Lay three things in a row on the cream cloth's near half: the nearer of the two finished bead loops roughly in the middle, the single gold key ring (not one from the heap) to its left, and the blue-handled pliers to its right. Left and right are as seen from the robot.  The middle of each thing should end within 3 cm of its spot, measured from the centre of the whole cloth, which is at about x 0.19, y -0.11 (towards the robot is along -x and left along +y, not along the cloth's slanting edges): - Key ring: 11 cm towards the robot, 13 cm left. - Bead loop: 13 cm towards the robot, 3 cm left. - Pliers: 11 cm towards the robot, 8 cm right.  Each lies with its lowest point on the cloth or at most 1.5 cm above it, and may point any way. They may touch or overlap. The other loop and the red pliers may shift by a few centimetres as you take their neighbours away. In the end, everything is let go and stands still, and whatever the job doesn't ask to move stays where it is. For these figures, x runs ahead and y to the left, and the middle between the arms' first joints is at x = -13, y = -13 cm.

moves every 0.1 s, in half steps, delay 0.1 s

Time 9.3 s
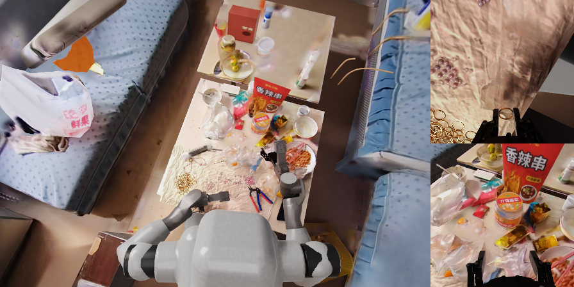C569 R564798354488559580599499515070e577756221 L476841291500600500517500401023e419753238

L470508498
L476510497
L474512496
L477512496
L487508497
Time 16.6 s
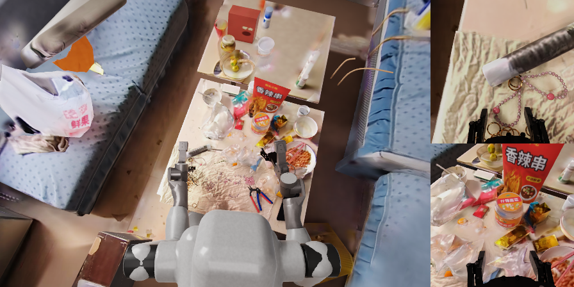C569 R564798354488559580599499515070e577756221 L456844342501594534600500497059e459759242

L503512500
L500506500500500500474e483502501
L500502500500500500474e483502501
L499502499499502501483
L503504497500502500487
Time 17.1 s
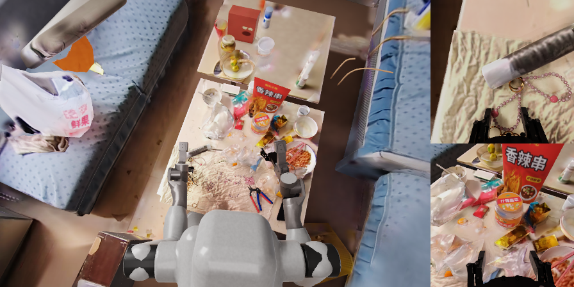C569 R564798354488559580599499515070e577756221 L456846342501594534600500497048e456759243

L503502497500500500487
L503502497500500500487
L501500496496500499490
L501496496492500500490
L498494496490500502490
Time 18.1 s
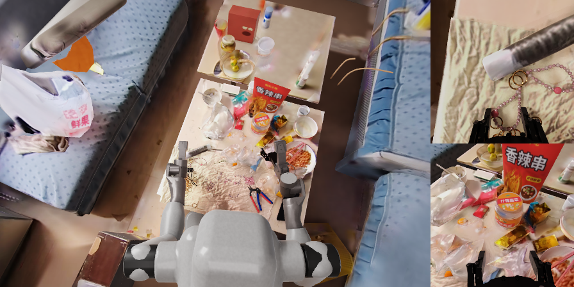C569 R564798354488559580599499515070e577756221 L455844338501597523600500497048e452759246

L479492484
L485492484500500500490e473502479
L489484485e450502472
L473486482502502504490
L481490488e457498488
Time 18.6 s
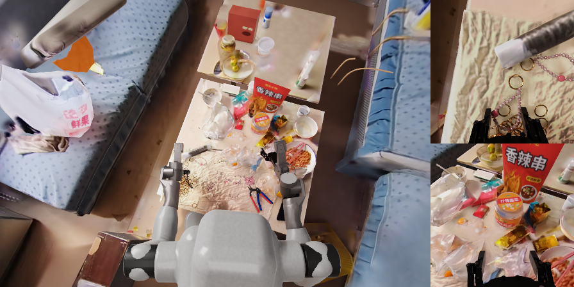C569 R564798354488559580599499515070e577756221 L451841334502597523600498498048e445759241

L488480492507502504490e479500473
L494468489514502502490
L498480490508500500490
L497494495
hold
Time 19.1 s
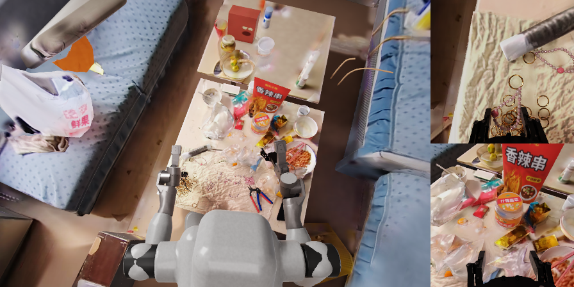C569 R564798354488559580599499515070e577756221 L448837332501596528600500497047e439759236

hold
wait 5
R498506490497500500460 L507498493501508499490
R496512480494500500460 L513498485501514499490
R494524465490502499465 L521498470501524501490
R490530457486502498483 L530496463501532501490
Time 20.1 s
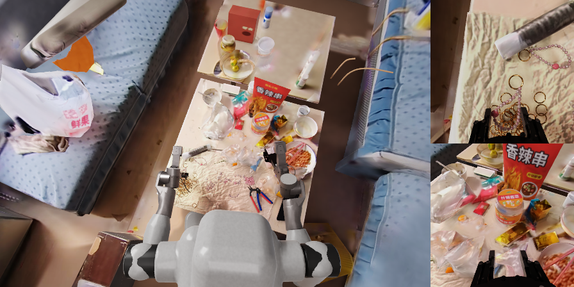C569 R564800352489561578599500514035e577756219 L450836330504596529599499490047e435758234

R487536446483502498493 L533498457500536500490
R487538440483502498500 L533498457500538500490
R489526461490500499500 L518500473500522503490
R489526461489500498500 L520500472501522501490
R490534448484502497500 L532500464501532499490e437474508
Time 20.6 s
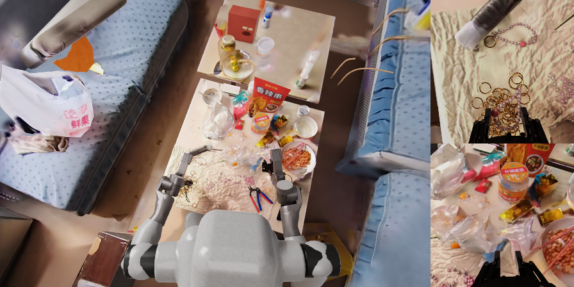C569 R561808340491571570599500513023e575754213 L458835322511595528593499464047e422754231

R489526461489502501500 L518502471499522501490e447478512
R489526461489502501500e506494484 L514502475500524503490
R488532447484502500500e507492483 L529498470503532500490
R491526459489498498500 L520502475501522501490
R489526461489500498500 L521502473500522500490
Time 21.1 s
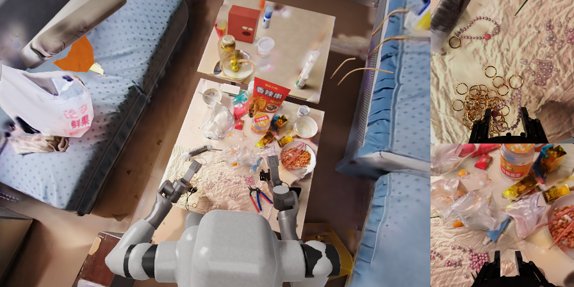C569 R559815329493578562599500511023e575753209 L464835314518595525583499444047e411749233

R490534448484502497500 L529502467501532499490
R489524461489500501500 L518502476501522501490
R489524461489500501500 L520502475501522501490
R490534448483502498500 L529502467500532500490
R491526459489502498500 L520502475500522500490e479482524
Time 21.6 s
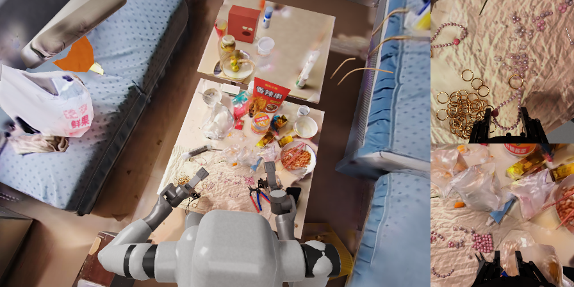C569 R557822319495585552599500510023e573752206 L471836307524595521568499427047e406746236

R489526461490502499500e505494488 L520502478501522501490
R488534447484502500500e505494488 L529502467503532500490
R488540441481500497500 L536502457501538499490
R488536447483502498500 L533504457500538500490
R489528455487502499500 L534504458500538500490
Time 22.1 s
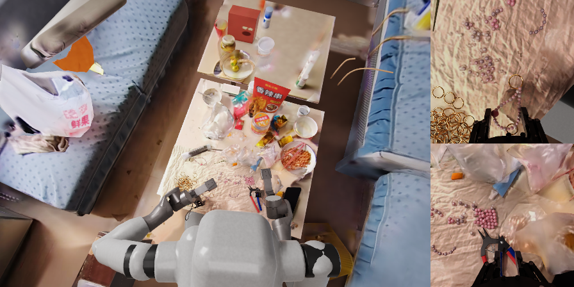C569 R555830307497591541600499509023e572750203 L478836298529595515546500411047e401742242

R492524464490500499500 L536502460500536500490
R494518473493500499500e510498498 L529504464500534500490
R495512479493500499500e513498501 L527508470501532499490
R498508487 L516514479503524500490
R500504497 L509518484501516501490
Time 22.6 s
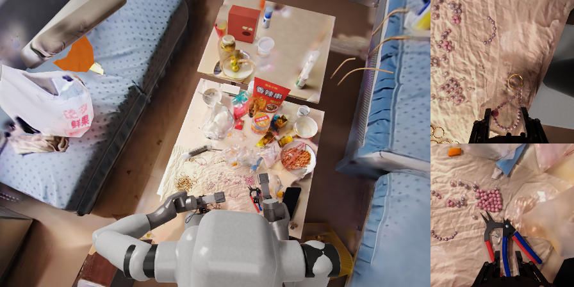C569 R553834299498594534600499508023e572750202 L487838290533594506518500402047e401740249

L508522488499508501490
L505524494
L501522496
Re517498502 L500516497
Re519498503 L498514496
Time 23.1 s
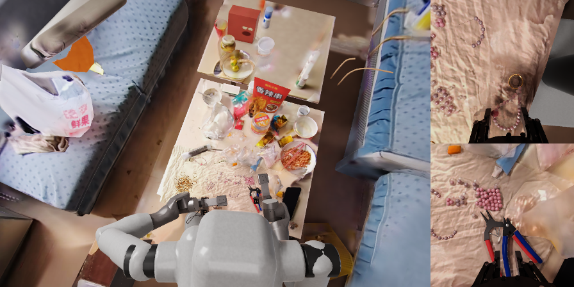C569 R553835299498594534600500508023e573750202 L488842288533594504513500401047e403742251

L498516496
L498518496
L498518496
L498512496
L498506496
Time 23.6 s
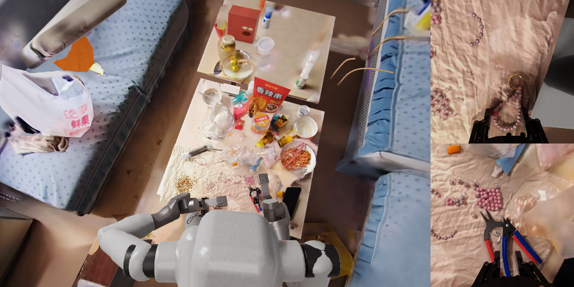C569 R553835299498594534600499508023e574750203 L488845288533594504513500401047e404743251

L500504497
L498504496
hold
hold
hold
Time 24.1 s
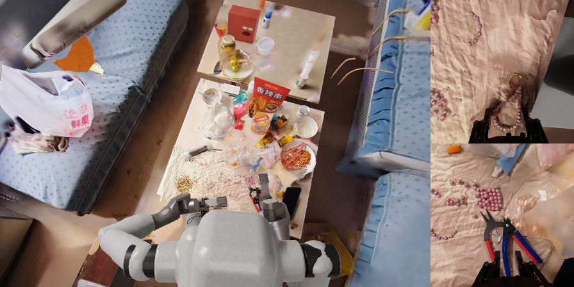C569 R553835299498594534600499508023e575750203 L488846288533594504512500401047e405743250

hold
R499514499497498500500 L500500500500500500514
R499528499496496499500 L500500500500500500510
R500532500496496499500 L497478500500500500507
R500528500497496500500 L497456500
R501522501 L481446515500498497500
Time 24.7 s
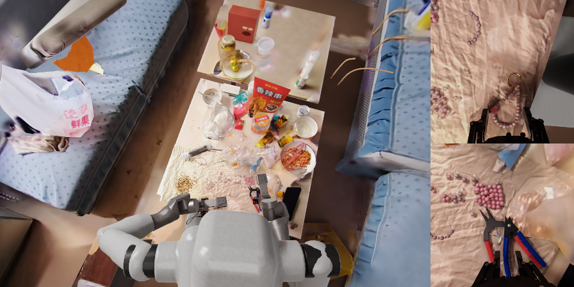C569 R553840299497595531599499510023e575751205 L488844287532595504512500401056e403742250

R503518500 L462448531501498496500
R500516500 L451456537503496497500
R500514500 L450468536504496496500
R500512500e510502509 L444476539504496496500
R500512500e512502508 L434482541
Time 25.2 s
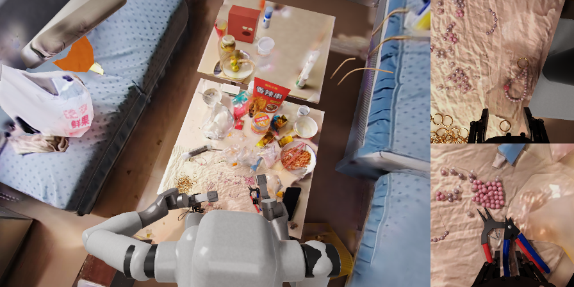C569 R553844299497595531599500511023e576752207 L478834292536593505515500401056e394733249

R500508500 L458488529501498499500
R500504500 L458486529501496499500
R500504500 L450482533501496496500
R500506500 L435480544503494497500
L455486530
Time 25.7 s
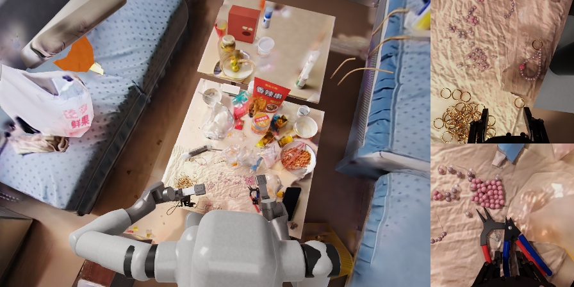C569 R553846299497595531599499511023e577752208 L465830300538592507517500401056e388726248

R499500499500500500478 L463472526501496499500
R497500500500500500478 L467460525501498496500
R500500500500500500488 L462458531503498497500
R500484500500500500487 L476458521501498496500
R500468500500500500487 L483456517503496497500
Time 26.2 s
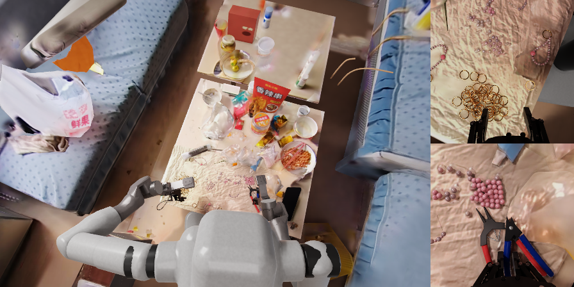C569 R553846299497595531599499511014e577752208 L456824305540591508520500402056e384719247

R500468500 L492470512
R501478499 L499488507
R501484499e511496499 L503496503
R501484499e513498501 L503496503
R503484500 L503496503
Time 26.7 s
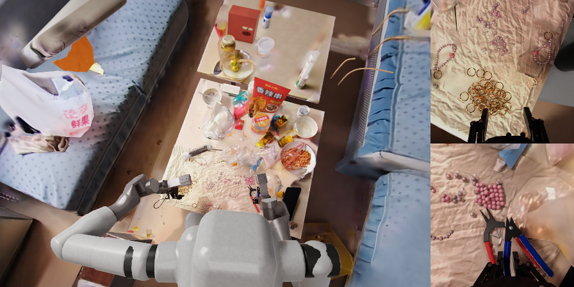C569 R553840299497595531599499511014e578751206 L454819306541591509521500402056e382715246

R500484500 L503496503
R501490499
R501496499
hold
hold
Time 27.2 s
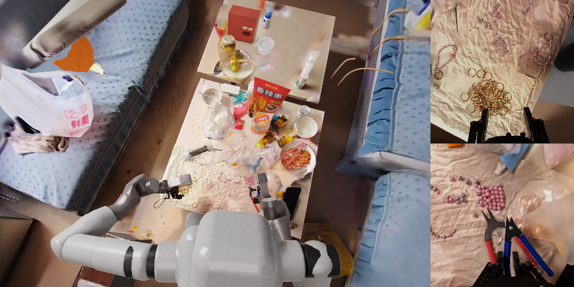C569 R553837299497595531599499511014e579751206 L454818307541591509521500402056e382715246

hold
R488500492499492499490
R471500488497484500490
R448500480497474500490
R436500478499466499490
R454500486499476499490
R457500486499476499490
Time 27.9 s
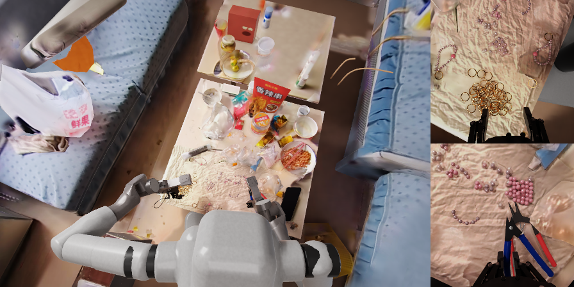C569 R543838295492596528596500529014e583751208 L454818307541591509521501402056e382715246

R444500482499468499490
R454500483499476499490
R457500486499476499490
R444500479497468497490e519508541
R454500486499476499490
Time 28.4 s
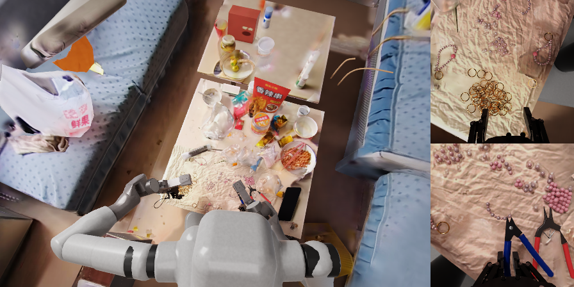C569 R531838289487596523586500551014e587752214 L454818307541591509521501402056e382715246

R457500488500476497490
R452504484499472499490
R460502488500478500490
R477506496500482497490
R477512493499482499490
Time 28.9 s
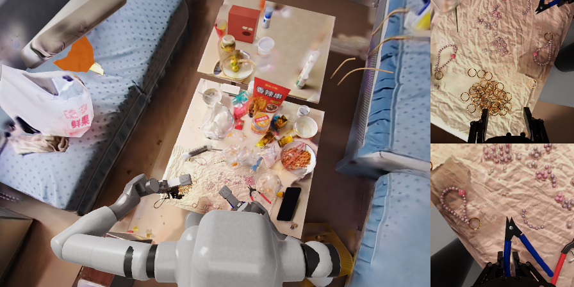C569 R519838285483597519574500567014e588753222 L454818307541591509521501402056e382715246

R483520495500488500490
R492524500
R496522499
R493514499
R494512500
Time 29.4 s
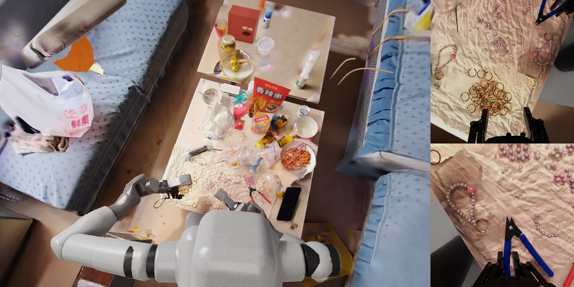C569 R517843284483597517569500572014e588754226 L454818307541591509521501402056e382715246

R497512503
R500514503e502502515
R499514501e502502515
R503512503
R501506501
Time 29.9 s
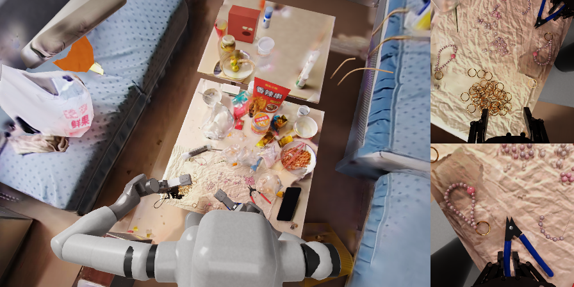C569 R516846284482597517569500572014e588754227 L454818307541591509521501402056e382715246

hold
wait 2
R499500501501500499514
R499500501501500499511
R499500499500500500509
hold
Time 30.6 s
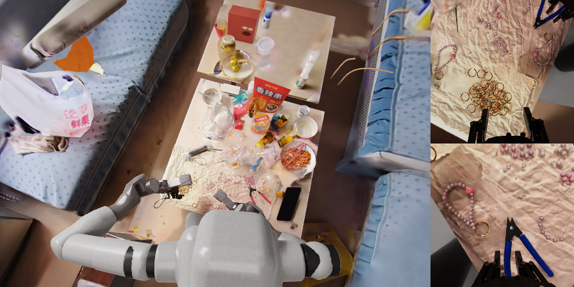C569 R516846284483597518569499572023e588755228 L454818307541591509521501402056e382715246

hold
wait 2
R500482500
R500462500
R510436509503502503540
R522422514503502505540
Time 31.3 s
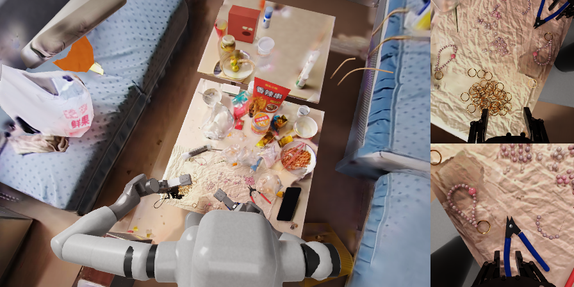C569 R516841284483597518569499572030e589754227 L454818307541591509521501402056e382715246

R540432525506500508534
R549448530510500509515
R548466524510500506506
R535474515506500505500
R519486506
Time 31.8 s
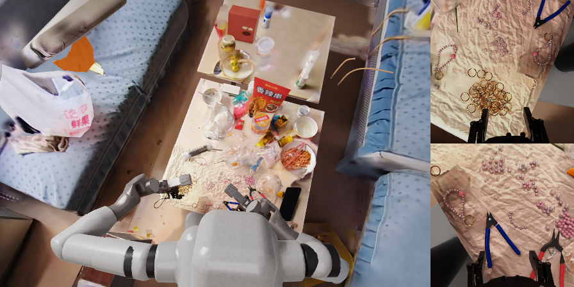C569 R525828290477594524569499572069e601748225 L454818307541591509521501402056e382715246

R506496502e513492509
Re508496509
hold
hold
hold
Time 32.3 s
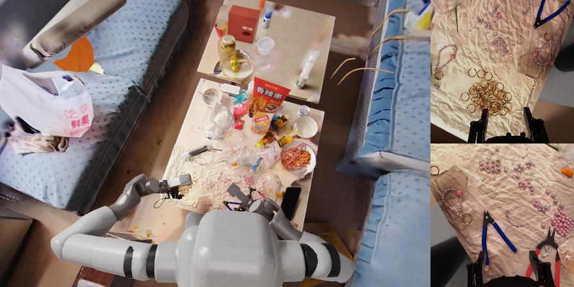C569 R527826290476594524570499572069e604746226 L454818307541591509521501402056e382715246

hold
hold
hold
hold
hold
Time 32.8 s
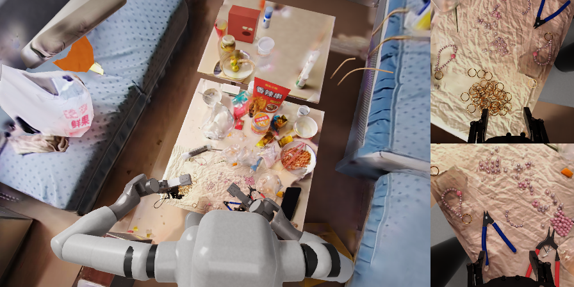C569 R527826290476594524570499572069e604746226 L454818307541591509521501402056e382715246

hold
hold
hold
hold
hold
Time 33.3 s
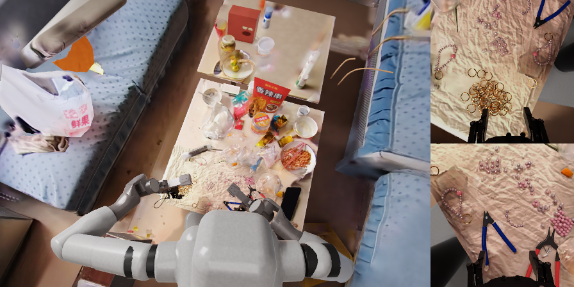C569 R527826290476594524570499572069e604746226 L454818307541591509521501402056e382715246

done
